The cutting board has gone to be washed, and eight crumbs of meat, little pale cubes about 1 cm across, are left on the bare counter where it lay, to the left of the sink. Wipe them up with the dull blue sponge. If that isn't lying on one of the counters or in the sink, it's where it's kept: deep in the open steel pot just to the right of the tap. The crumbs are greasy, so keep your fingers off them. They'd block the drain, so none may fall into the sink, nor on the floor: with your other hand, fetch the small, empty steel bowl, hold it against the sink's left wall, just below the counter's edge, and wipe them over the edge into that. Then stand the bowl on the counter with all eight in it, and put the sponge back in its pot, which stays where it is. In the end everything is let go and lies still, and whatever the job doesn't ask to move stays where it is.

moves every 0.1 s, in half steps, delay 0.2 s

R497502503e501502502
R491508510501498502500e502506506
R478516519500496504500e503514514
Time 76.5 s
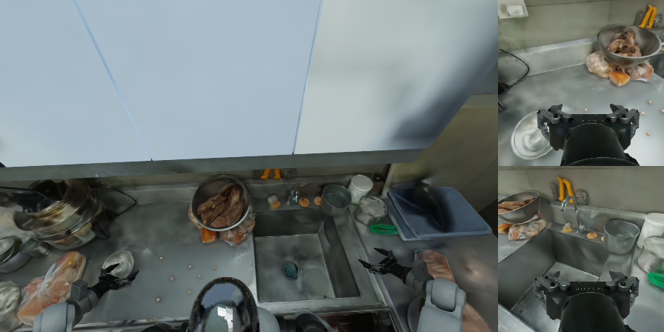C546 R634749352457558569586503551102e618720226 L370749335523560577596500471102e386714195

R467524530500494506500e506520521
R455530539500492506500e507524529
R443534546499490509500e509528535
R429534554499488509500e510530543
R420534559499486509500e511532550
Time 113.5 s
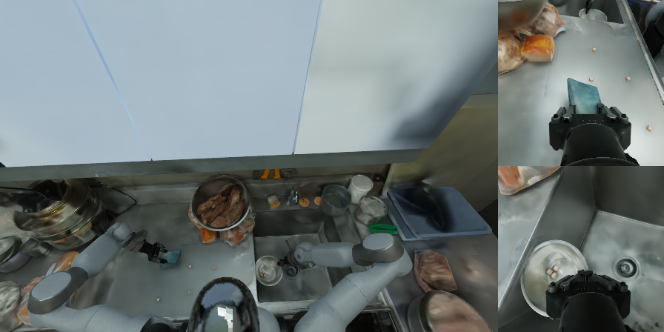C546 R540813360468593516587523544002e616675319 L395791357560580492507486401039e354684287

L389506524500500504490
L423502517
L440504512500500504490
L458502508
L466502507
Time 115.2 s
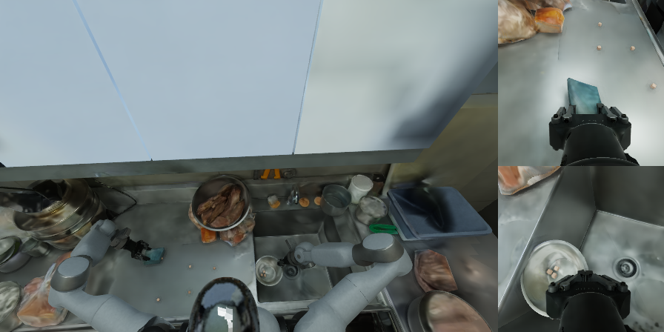C546 R540813360468593516587523544002e616675319 L374798362558581491505486401039e357687299

L588500477
L585500476499500498490
L585500476
L585500476499498498490
L586500477499496498490
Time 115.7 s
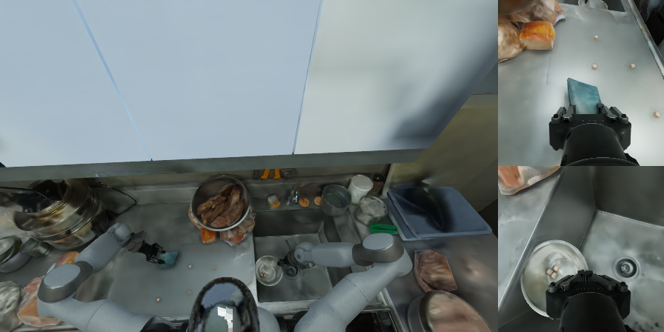C546 R540813360468593516587523544002e616675319 L395798358558581491505486401039e355684292

L585500476499496498490
L586500477499496498490
L584500478500496500490
L584500478500494500490
L586500479499494498490
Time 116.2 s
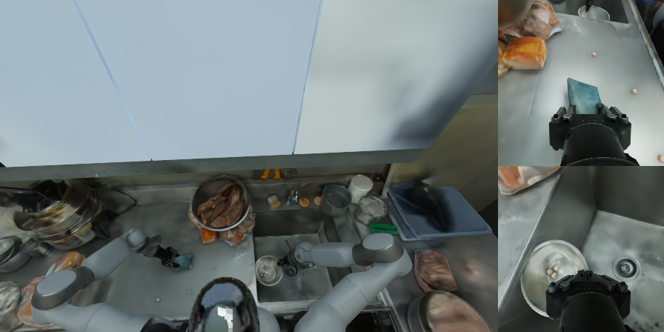C546 R540813360468593516587523544002e616675319 L415798354559581494510486402039e354684288

L586500479499494498490
L585500482
L586500479499498498490
L584500484500496500490
L583500483498496501490
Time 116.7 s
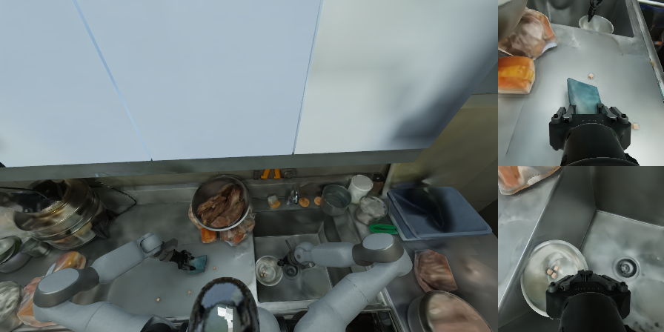C546 R540813360468593516587523544002e616675319 L436798351559581498516486402039e355683290

L584500484498498501490
L583500487500498500490e516508541
L583500487e519510542
L583500487499498498490
L582500490
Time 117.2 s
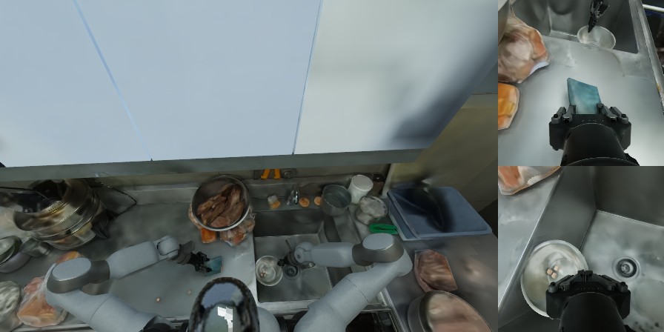C546 R540813360468593516587523544002e616675319 L457798350559581501520486403039e359683300

L580500490500498500490
L581500492500496500490
L582500490
L581500492500498500490
L580500495500496500490
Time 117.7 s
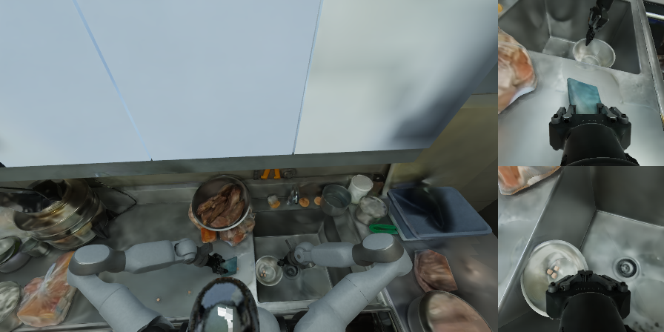C546 R540813360468593516587523544002e616675319 L478798348559580503524486404039e367685314

L580500495
L580500497500498500490
L580500501
L578500502e572494558
L548474501e546468531
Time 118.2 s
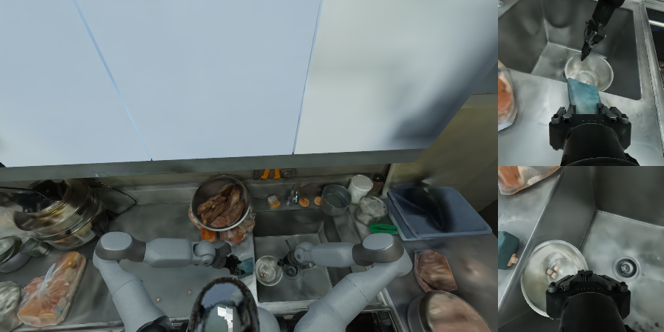C546 R540813360468593516587523544002e616675319 L499798347559580504527486405039e378687327

L515448501501498502490
L448462488
L396484470502498499490
R504500483 L364502460
R510500466 L372500453498496501490e406482380
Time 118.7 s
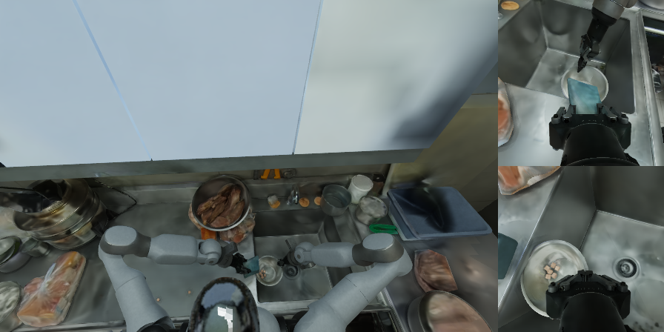C546 R540813360468593516587523544002e616675318 L501791346559580506528486405039e380682327

R511500435 L372500458e413490364
R512502420 L372500458500496500490
R503502430 L383500464
R498502449e522516468 L397500467497496499490
R499502477e514514480 L420500477
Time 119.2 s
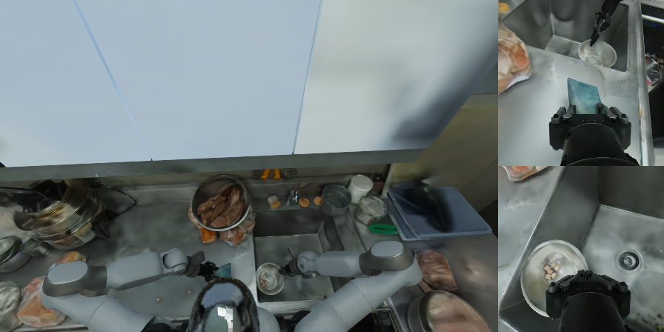C546 R541813348467593516587523544002e621676312 L466791337559581507531486406039e357682293

R500502489 L438500485500494500490
R500500496 L453500490
R500500496 L465498492
R500500496 L460500492
R500500496 L454498492
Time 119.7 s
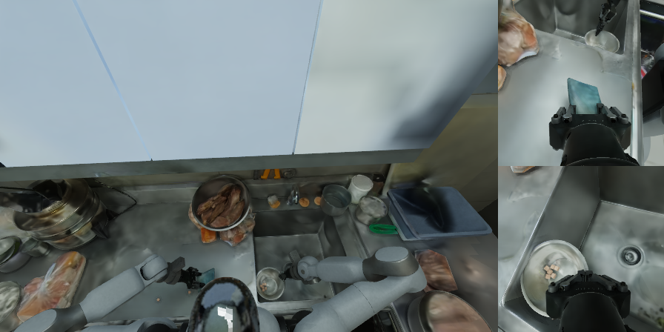C546 R541813344467593516587523544002e623677309 L449792331558581508533485407039e350697261

L435498489502496499490
L416500481502494499490
L392502476500492500490
L373502472500494500490e534512412
L364502471500494500490
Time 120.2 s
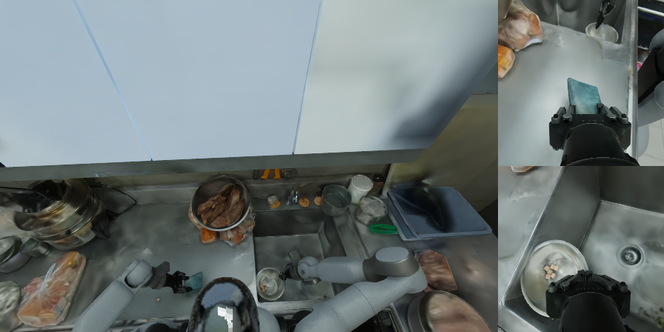C546 R541813344467593516587523544002e623677308 L432791326559580509533486407039e355711239

L359504469499492503490
L361504468501492502490
L361504468500492500490e506464472
L368506470498492501490e496450489
L374506469499494503490
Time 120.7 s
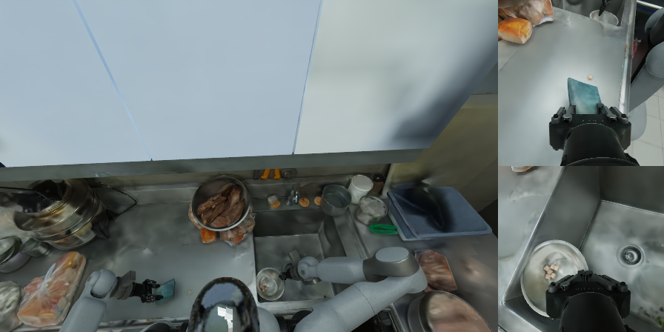C546 R541813344467593516587523544002e623677308 L399791317559580511536486408039e362713222

L407504476
L431502484e491466505
L467502493e490466508
L486504497
hold
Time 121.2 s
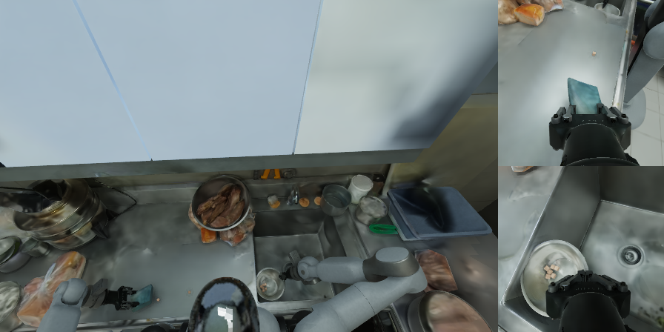C546 R541813344467593516587523544002e623677308 L376792311558580513539486409039e361705221

hold
L509522501
L520544503
L551536504e494480511
L573516510497500499490e496480506
L585504510497500499490
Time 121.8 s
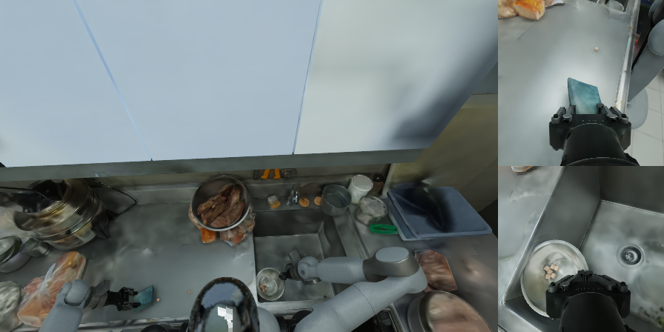C546 R541813344467593516587523544002e623677308 L378797312558581513540486409039e360703223

L588500511
L590498510
L590500510502500499490
L590500510
L590498510
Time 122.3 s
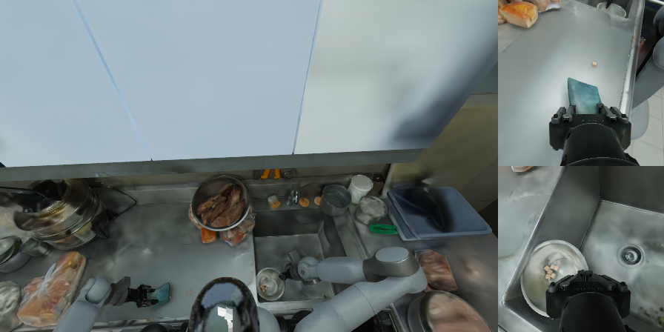C546 R541813344467593516587523544002e623677308 L398798316557581514542486410039e359701224

L589498513
L588498511
L588500511499504498490
L590500510
L587498509500506500490
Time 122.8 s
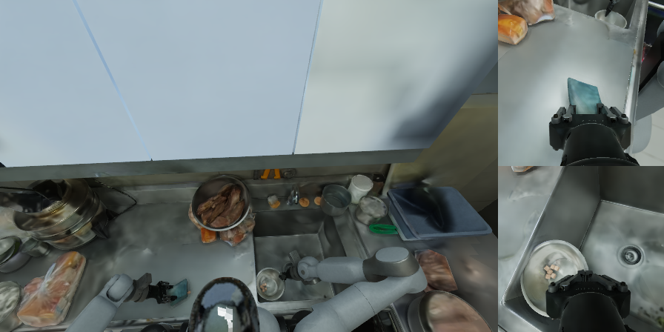C546 R541813344467593516587523544002e623677308 L418798320557581514542486410039e357701229

L586498507
L587500509
L587500509500504500490
L584500506498506501490
L583500504498506501490
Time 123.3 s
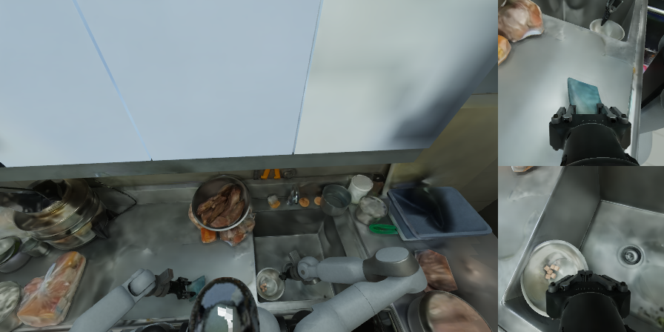C546 R541813344467593516587523544002e623677308 L440798324558580513540486409039e352700246

L581500505
L581500505500506500490
L581500503500506500490
L581500505
L583500504500504500490
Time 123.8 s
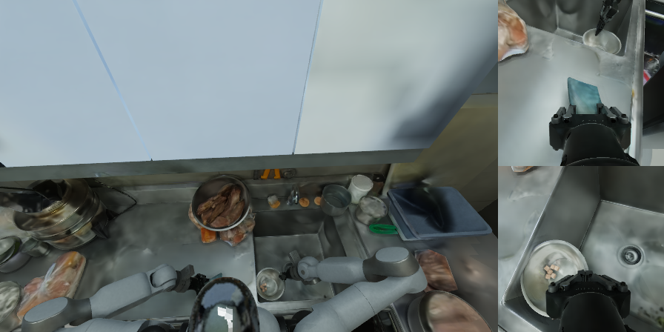C546 R541813344467593516587523544002e623677308 L461798327558581511537486408039e351694275

L583500504
L582500507500506500490
L580500507e563484617
L580500512502504499490e572480614
L575502512
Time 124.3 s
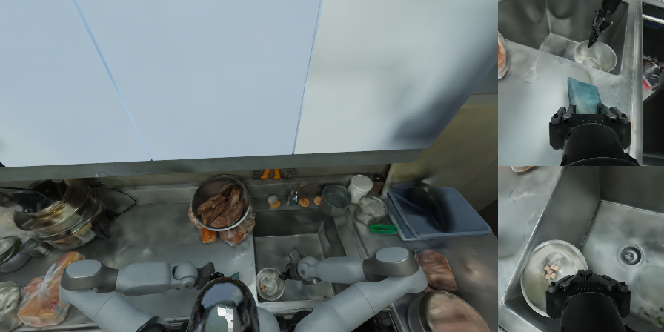C546 R541813344467593516587523544002e623677308 L480798328558581509535485407039e359693303

L577502511501504502490
L582500511e582496584
L577490511e581484571
L569482512
L509466512502506499490
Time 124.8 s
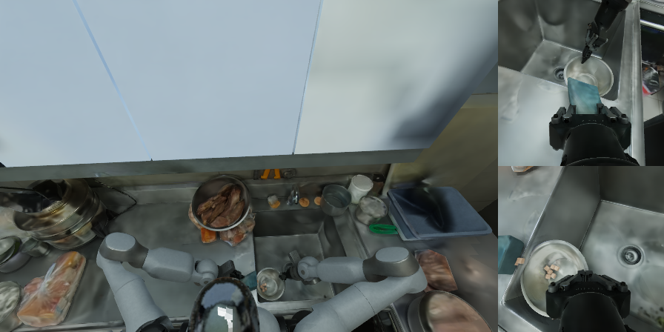C546 R541813344467593516587523544002e623677308 L504798330559581507532485407039e378690328

L449458511502510499490
L403476514503508501490e423444423
L386494506500510500490e422454410
L378504507498510501490
L382504511500510500490
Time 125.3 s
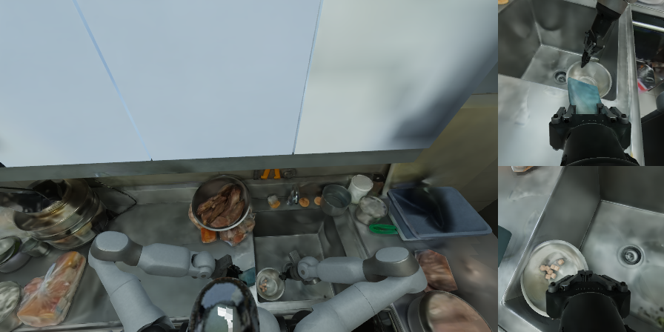C546 R541813344467593516587523544002e623677308 L496791333560580504525486404039e375682323

L381504514501510502490
L379506515501510502490
L382504516500508500490
L382504516500508500490
L407504515501506502490
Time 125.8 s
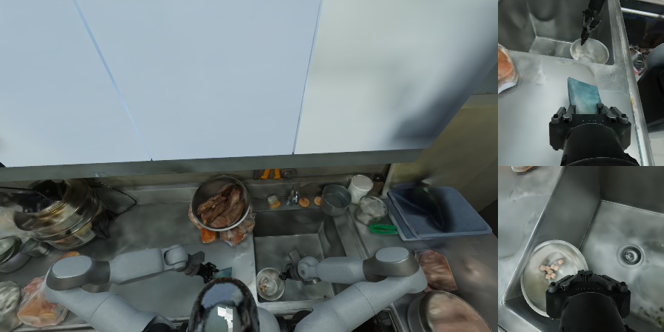C546 R541813344467593516587523544002e623677308 L466792334560580496513485402039e359679299

L432504513
L468500506e490514474
L489500504
hold
hold
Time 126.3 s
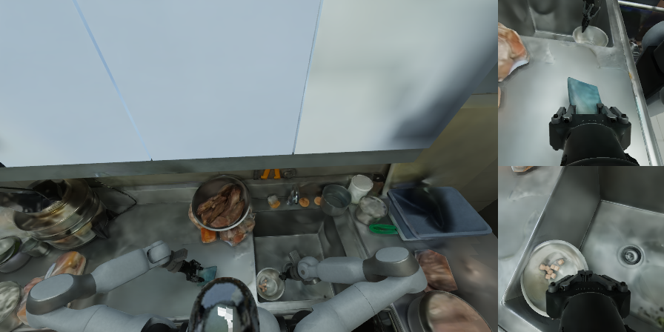C546 R541813344467593516587523544002e623677308 L449793336559581494510486402039e354681285

hold
R511482506 L500514500
R522462513 L500524500
R518424536 L498528501
R508394548 L498526501
R483380560505500502498 L498516501
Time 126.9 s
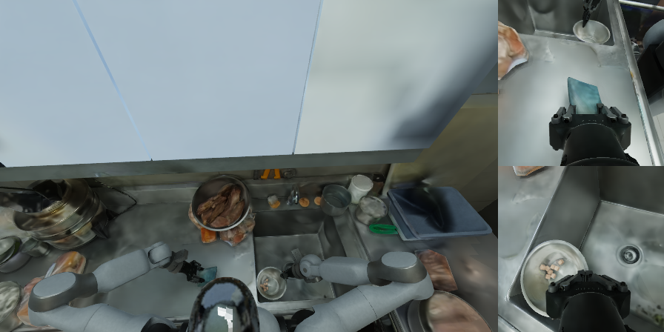C546 R543808344467593515587524544002e624674304 L449795336559581494510486402039e354682287

R468380562e467414502 L500504500
R424426553e430410579
R391472545503498497498
R369504523
R365508529
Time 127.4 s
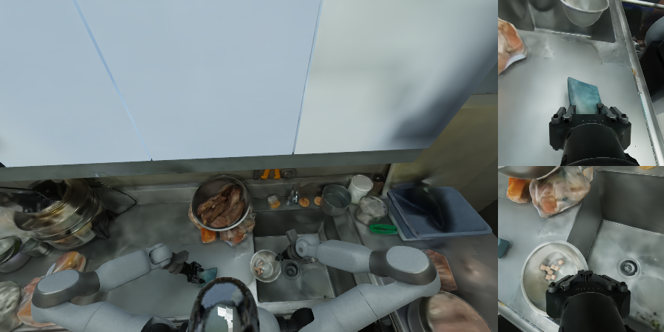C546 R532784356465592516587525543002e617659305 L449798336559581494510485402039e354682289

R373514528
R382516527
R426530520e444540567
R461540515e477552545
R488530509
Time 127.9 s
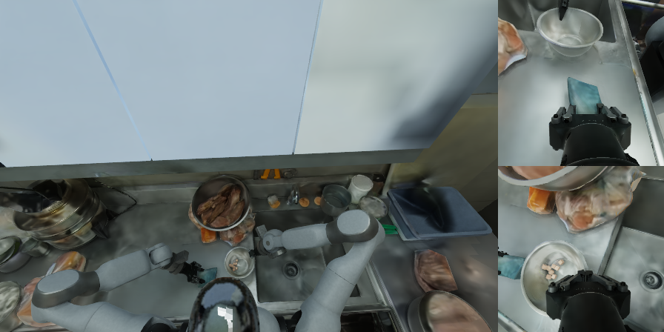C546 R501786361466593515586525544002e593656333 L449798336559581494510485402039e354682289

R497510508
R500500511
R500500511
R500500506
hold
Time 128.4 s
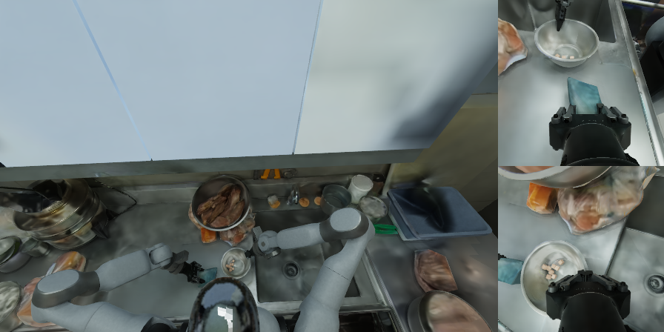C546 R497791362466593515586525544002e590662338 L449798336559581494510486402039e355682289

hold
hold
R501500502502500499540 L500500500500502500540
R500500500502500499540 L500500500500502500540
R499500498500498500540 L498502501500500500531
R500500496500498500521 L498502501500500500512
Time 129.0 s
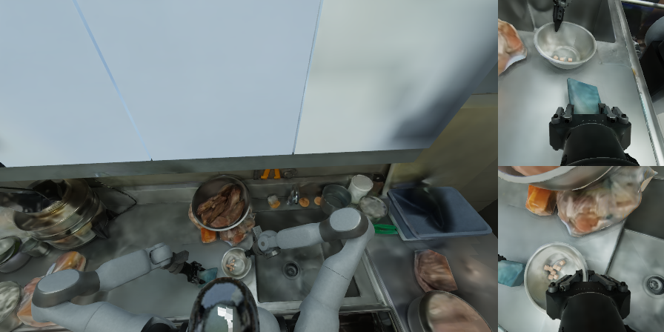C546 R497791363466593516587524544009e590662338 L449798336559581494510486402046e355682289

R499500498500500500509
hold
hold
hold
hold
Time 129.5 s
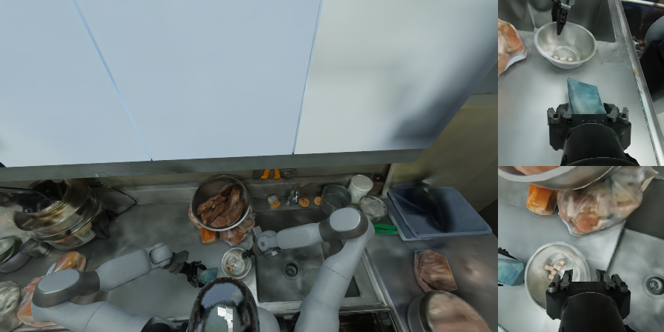C546 R497791363466593516586524544049e591661337 L449798336559581494509486401077e354682288

R509478496 L487482501
R516458492 L474464504
R509432486503490501500 L456446508502496499500
R499416477503480501500e542470449 L440436506504494499500
R459438473506462504500e512486482 L438444507505490496500
R429472472509450507500 L443454507505488496500
R420490465507444506500 L438462507505486496500
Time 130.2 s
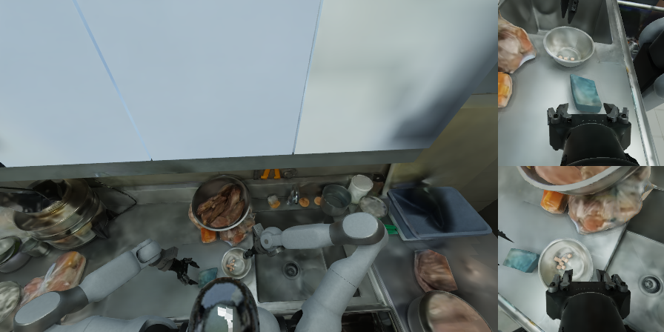C546 R498778358465593513580523555049e595656331 L438787337559581496511487402077e351690271

R421492468506446504500 L434462513509482496500
R420490471508446503500e427480533 L416460511511478496500
R419490469508446505500e417474530 L402454508510476494500e531554413
R423490472508446505500 L394452509511474496500e527522425
R422490475508446503500 L390452509511474496500
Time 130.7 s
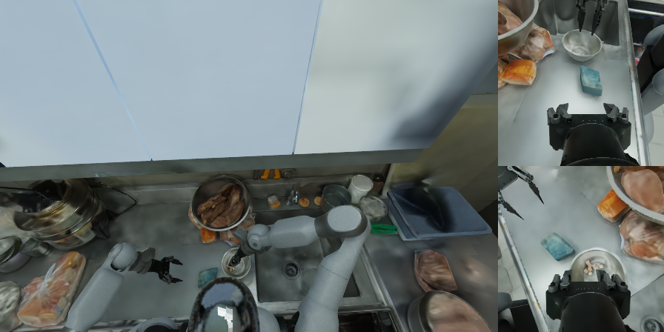C546 R478774349457590499542521588049e583655338 L419777337561579509525492403077e354716244

R426492475506450504500e414486523 L397456506509474496500
R431492477506454504500e418484515 L403462505509476496500e514494458
R453494488507468502500 L429470504507484497500e505472470
R461494494505478502500 L445482502504488499500
R481498496501490502500 L475490501502492499500
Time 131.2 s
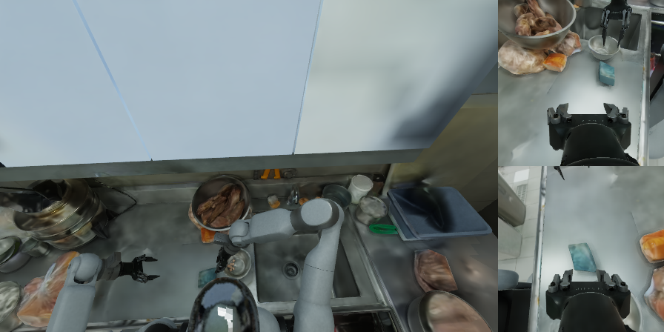C546 R460772341458589484498516599049e564651343 L394766339560575529544499410077e360720230

R492498501 L492496501e500492496
Le497490499
hold
hold
hold
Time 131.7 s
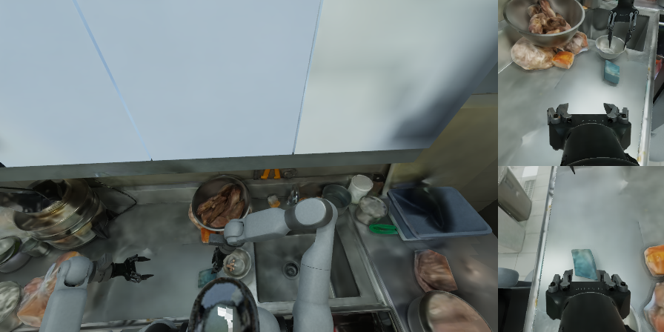C546 R456772340458589483491515598049e560651344 L388764339559574532548500412077e360717228

hold
hold
hold
R492520497500496500538
R484540491500494500538
R476568483499492498528
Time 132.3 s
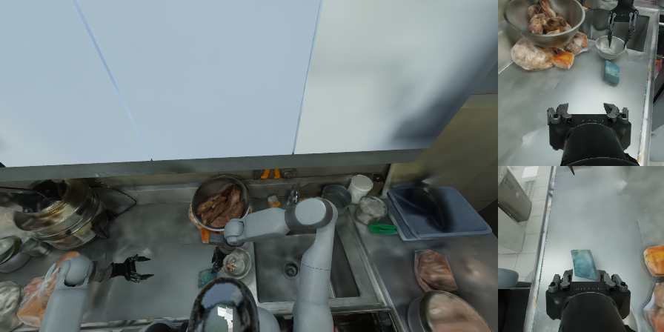C546 R456772340458589483490515598054e559653345 L389764339559574532548500412077e360717228

R470586484501492497510
R469582482e465580537
R472572483e481584533
R473554485
R478546487
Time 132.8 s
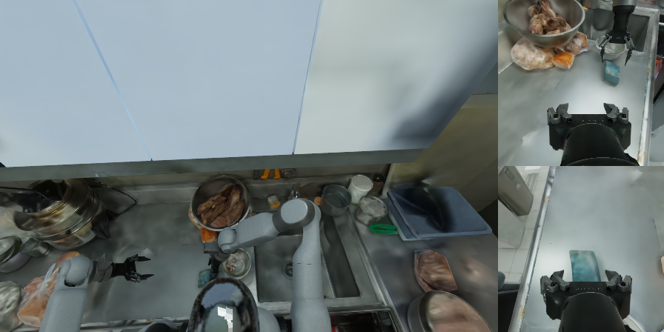C546 R449789337459589481485514598087e550665352 L389764339559574532548500412077e360717228

R490526495
R499512498e504518505
Re508512503
hold
hold
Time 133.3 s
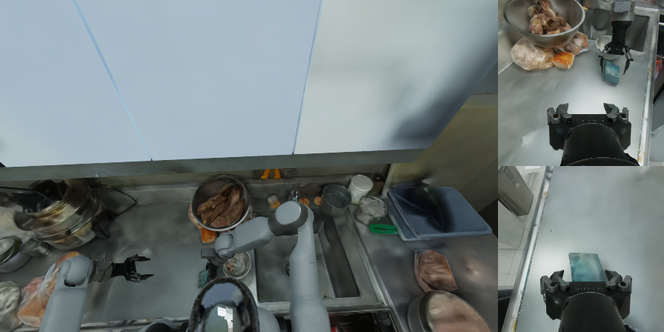C546 R446796335459589480485515598087e547674355 L389764339559574532548500412077e360717228

hold
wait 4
R500500500500498500460
R500500500500498500460
R499500498498500501460
R501500497498500501466
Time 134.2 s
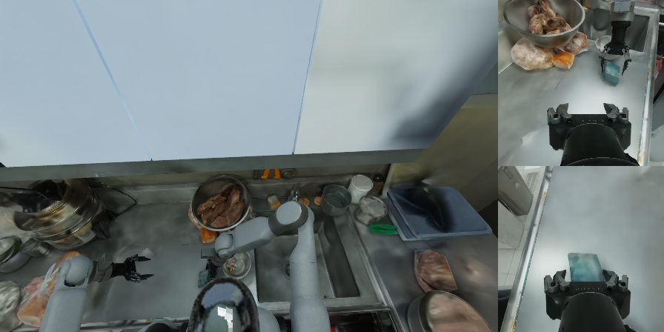C546 R445796335459589481485514598069e548674355 L389764339559574532548500412077e360717228

R501500497500500500478
R502500499500500500486
R501500497500500500486
R501500497500500500486
R501476497
R500450500
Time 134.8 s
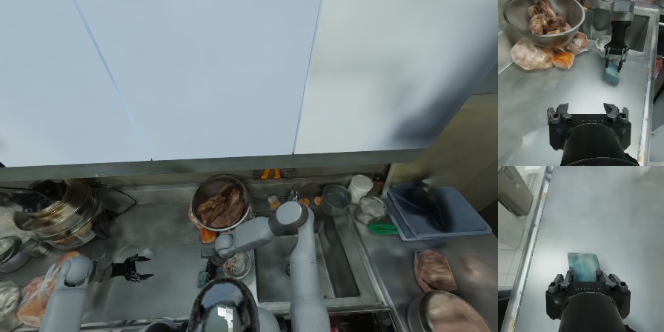C546 R445796335459589480485515598040e548673355 L389764339559574532548500412077e360717228

R500410504
R504384505
R542392520504508505490
R580412533507516506490
R615450541505522502490
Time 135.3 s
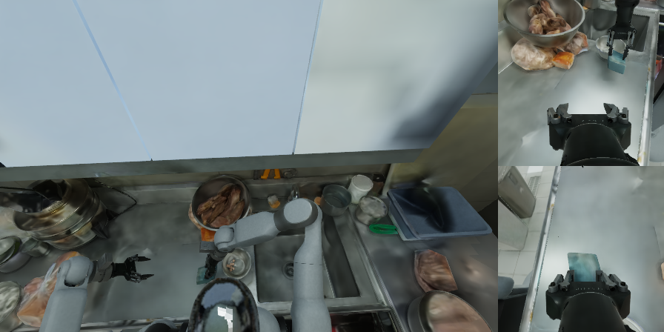C546 R448778336459589481486515598040e556663350 L389764339559574532548500412077e360717228

R624474544506522504490e618452433
R631486545506524504490e614458423
R633486545505524502490
R629484544504524505490
R627484545504524505490
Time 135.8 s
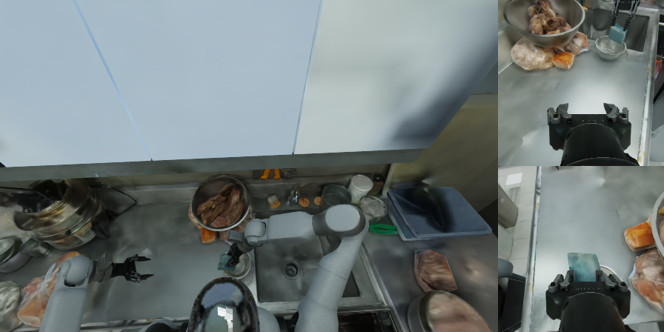C546 R477768347453588494505509599040e585652334 L389764339559574532548500412077e360717228

R627484545504524505490e598502398
R628484547506526504490e588506391
R628484549506526504490
R628484547505524507490
R630482553507526506490
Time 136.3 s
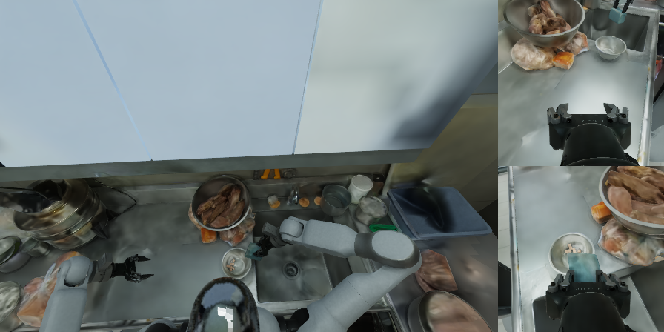C546 R510764359450586508525505597040e612654310 L389764339559574532548500412077e360717228

R629482557507528506490e553538398
R623482557507526506490e535532413
R626484558506526504490
R618484559506526504490
R612484562506526504490
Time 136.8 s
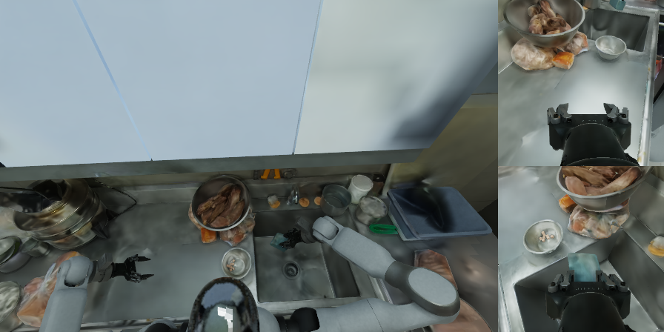C546 R539761370449584521542503591040e626664287 L389764339559574532548500412077e360717228

R612486566506528504490e504508473
R618488572506530504490e501500485
R623490579505532502490
R621490584503532503490
R618494587503532503490
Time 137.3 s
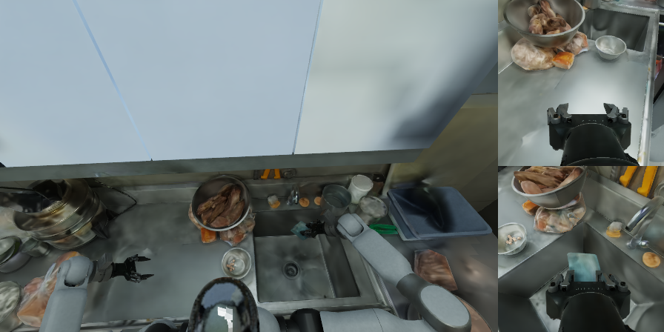C546 R570758386453580537564501577040e630670277 L389764339559574532548500412077e360717228

R615496592503534503490
R613498598503536503490
R611500598503536503490
R606500602503536501490
R603502604502536499490
